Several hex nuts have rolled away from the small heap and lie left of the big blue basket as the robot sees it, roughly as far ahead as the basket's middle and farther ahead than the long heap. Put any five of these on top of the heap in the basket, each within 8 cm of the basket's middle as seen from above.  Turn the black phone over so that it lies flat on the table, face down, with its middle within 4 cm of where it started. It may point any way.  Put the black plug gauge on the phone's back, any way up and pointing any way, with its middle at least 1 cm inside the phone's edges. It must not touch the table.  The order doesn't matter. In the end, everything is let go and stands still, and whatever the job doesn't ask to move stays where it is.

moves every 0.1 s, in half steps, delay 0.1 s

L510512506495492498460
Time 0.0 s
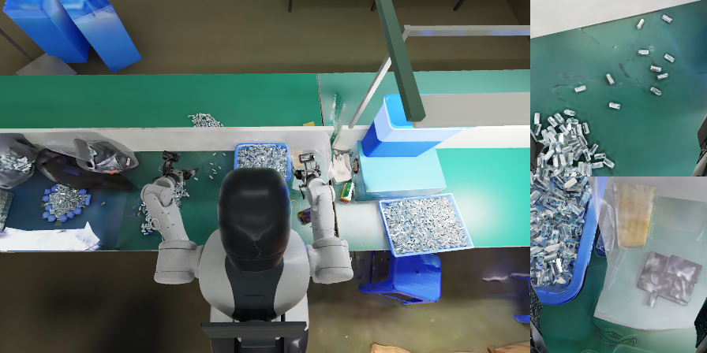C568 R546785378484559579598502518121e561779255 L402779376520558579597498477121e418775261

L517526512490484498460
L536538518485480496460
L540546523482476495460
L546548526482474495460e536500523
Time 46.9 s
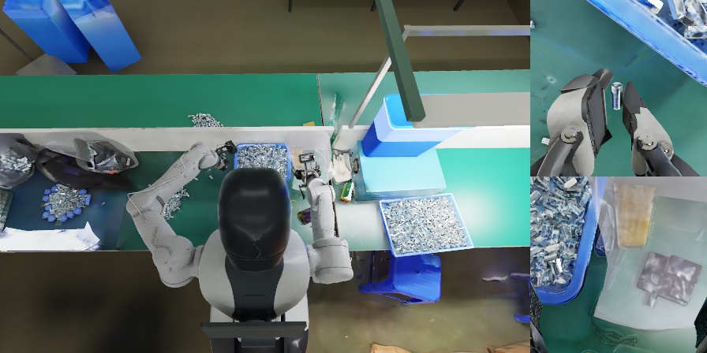C568 R546785378484559579598502518121e561779255 L448804386526593524561503421007e385731309

L581462493505474493494
L579472492505478493494
L562478494504482494494
L562486494504482494494
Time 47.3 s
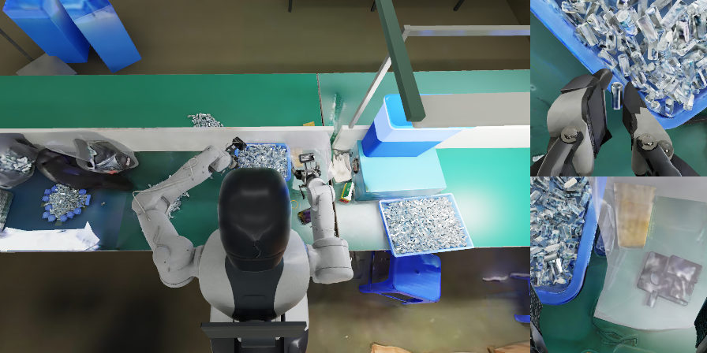C568 R546785378484559579598502518121e561779255 L463797385525591534576503435007e389733311

L568490498504476496494
L571492494504480496494
L571494494504482496494e548528512
L566498494504480496494e553528512
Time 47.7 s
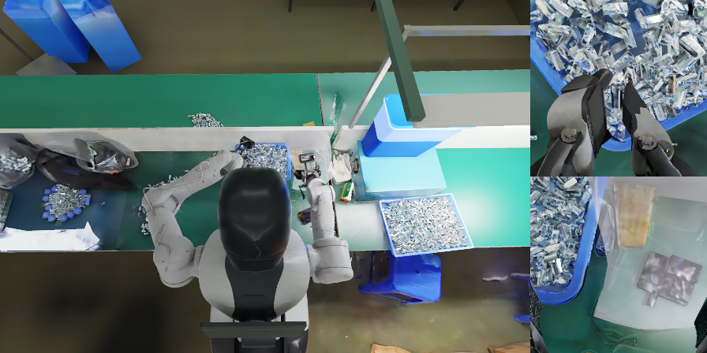C568 R546785378484559579598502518121e561779255 L476795386521589541586503450007e397737314

L565498492504482494494
L538498497501490497494
L531506496501490497494
L529510499503484496494
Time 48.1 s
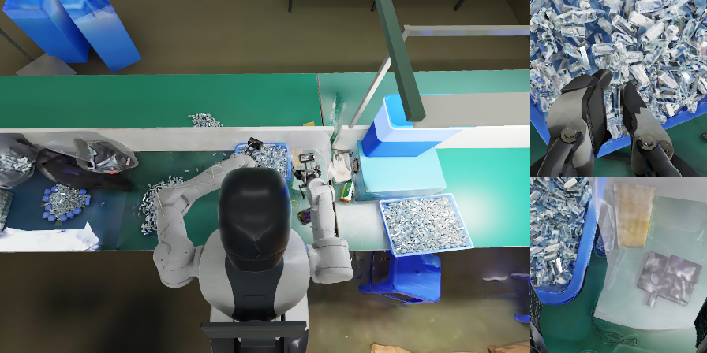C568 R546785378484559579598502518121e561779255 L486794385518587546592501460007e406741316

L533512495503488496494
L525512497501490497494
L519510497501492497494
L511506499
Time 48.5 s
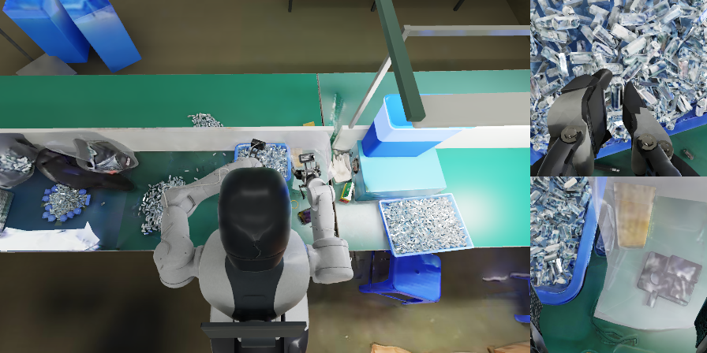C568 R546785378484559579598502518121e561779255 L491796385516586549595500469007e411743317

L504508498500498500494
L500512500500496500494e512522488
L502516499500494500494e513528482
L503518496499494498494
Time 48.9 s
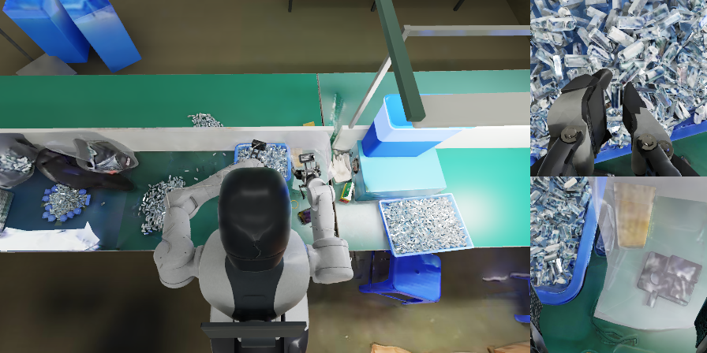C568 R546785378484559579598502518121e561779255 L492798385515585550596500472007e413745316

L501512497
L500504500
hold
hold
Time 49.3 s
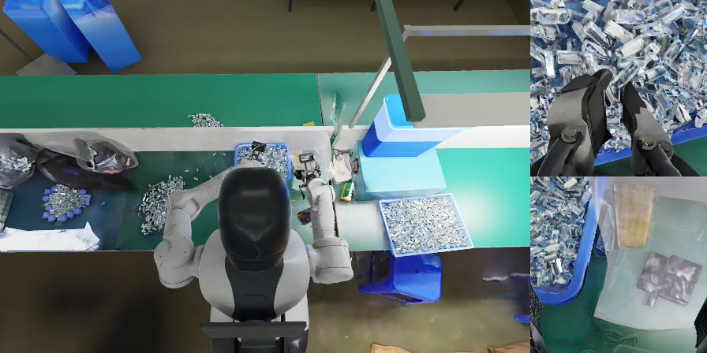C568 R546785378484559579598502518121e561779255 L492800385514586550596500473007e414748314

hold
L501500502502498499523
L500500500502498499523
L499500498500500500517
hold
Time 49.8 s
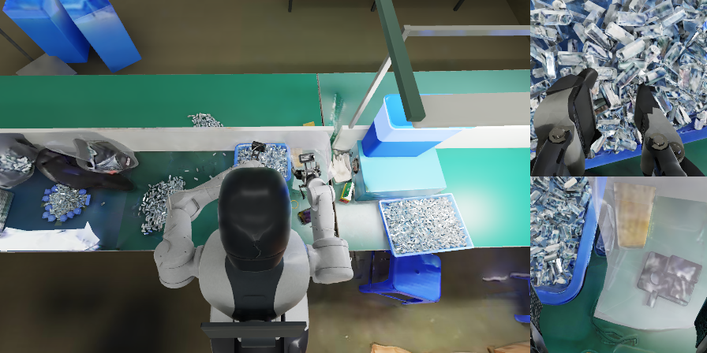C568 R546785378484559579598502518121e561779255 L492800385514585551597500474027e414748314

hold
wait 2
L500486500500508504500
L498472501501516511500
L488466508504524516500
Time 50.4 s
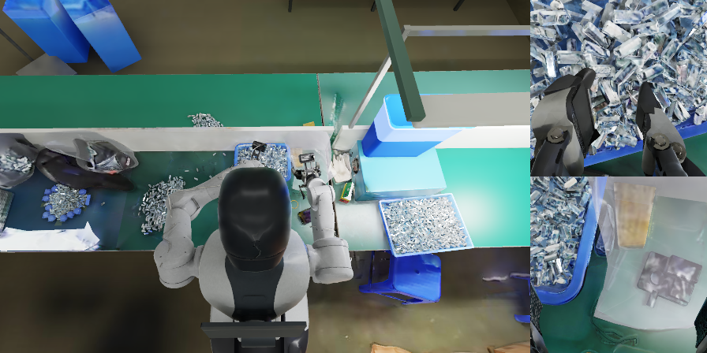C568 R546785378484559579598502518121e561779255 L493798385514586550595502470028e413746315

L477470512503530521500
L458482519503532523500
L449492523504532522500
L443500524503528521500
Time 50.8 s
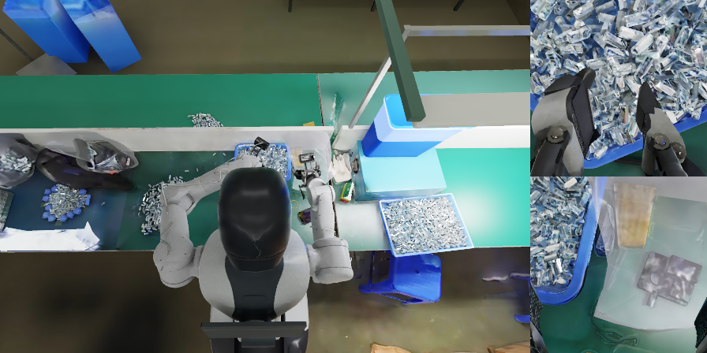C568 R546785378484559579598502518121e561779255 L487793387513586549584516449028e409739319

L444502523502530521500
L443500524502530521500
L442498527503528521500
L444500526503530521500
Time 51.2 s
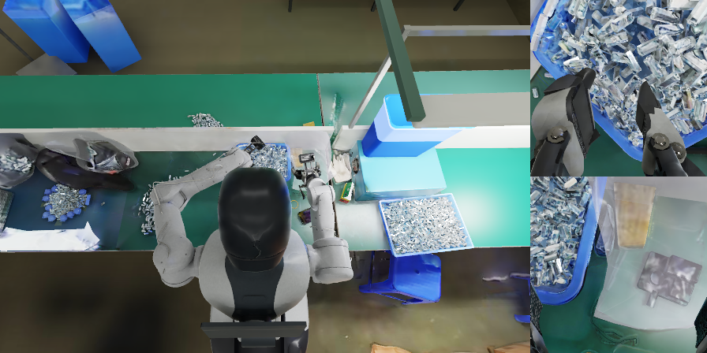C568 R546785378484559579598502518121e561779255 L476793391510587547566529431028e403734319

L443500524504530522500
L441500525504528522500
L444500526502530521500
L442500527502530521500
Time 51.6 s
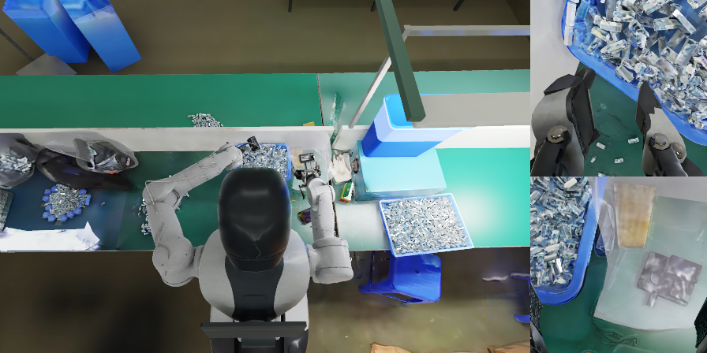C568 R546785378484559579598502518121e561779255 L465794396508588547542540419028e398729319

L442500527504528522500
L444504523504528522500
L448508521503530521500
L448510521502530521500
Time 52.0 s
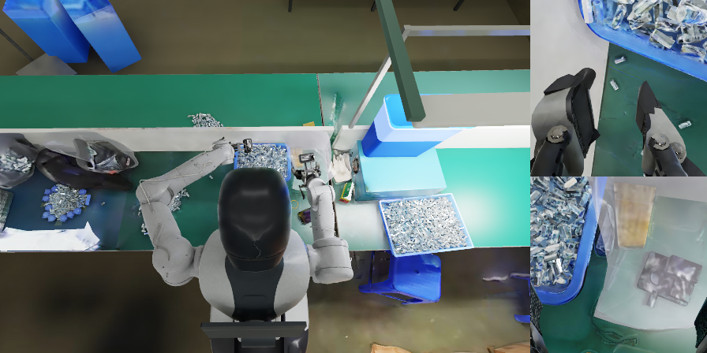C568 R546785378484559579598502518121e561779255 L454794400505588548515547413028e394724319

L448512521502530521500
L452516519503530521500
L451520518503530523500
L458522514502530521500
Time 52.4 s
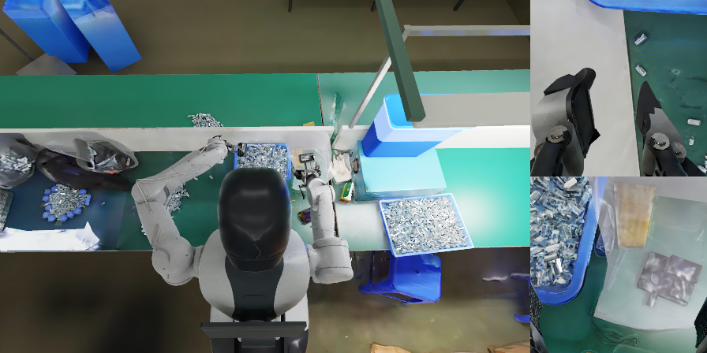C568 R546785378484559579598502518121e561779255 L445797404503587549486549414028e391721318

L461520517503530519500
L466520512503532519500
L472518507502532517500
L479516506499534516500
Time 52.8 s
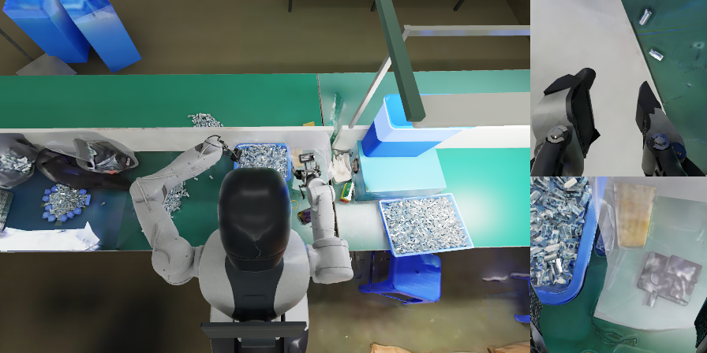C568 R546785378484559579598502518121e561779255 L438801407503586550459547422028e390719318

L475516508499534516500
L476516510502534517500
L479518506502534517500
L480520505501534515500
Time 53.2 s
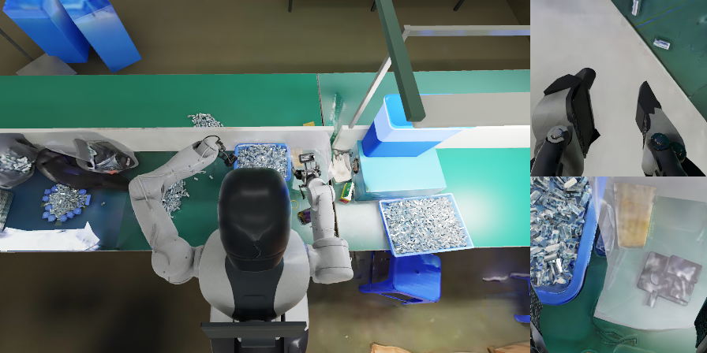C568 R546785378484559579598502518121e561779255 L434804409506587550435541436028e390715319

L483520506501534515500
L481522507500534518500e515482513
L483522506500536518500
L481522507502536517500
